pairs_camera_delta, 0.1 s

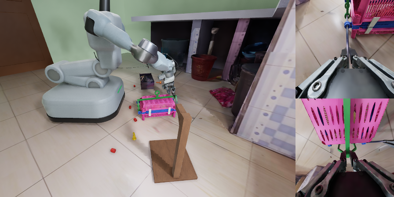R 237 -21 1143, 31 80 51, -15 -49 86, 11. L 228 -47 1345, 14 97 -22, -99 11 -12, 8. Camera 712, 0 -87 -49

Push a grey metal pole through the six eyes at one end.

R: position x=+0 y=+0 z=+0 rotation rx=+0.0 ry=+0.0 rz=+0.0 grip=-11 | L: position x=+2 y=+7 z=-12 rotation rx=-0.1 ry=+0.1 rz=+0.0 grip=-8
